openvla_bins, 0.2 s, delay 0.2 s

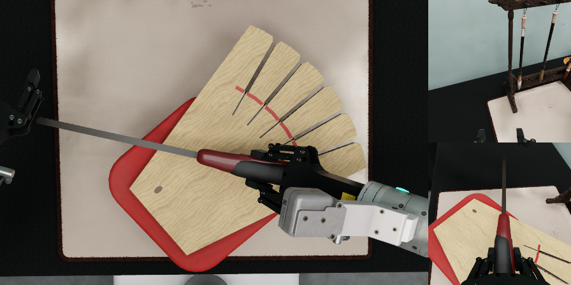R 55 33 668, -77 -26 59, 18 -96 -19, 30. L -242 -82 635, 23 -88 42, 96 27 4, 50. Camera 852, 2 9 -100

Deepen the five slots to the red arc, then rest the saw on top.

127 127 134 130 128 128 0 128 128 128 128 128 128 178
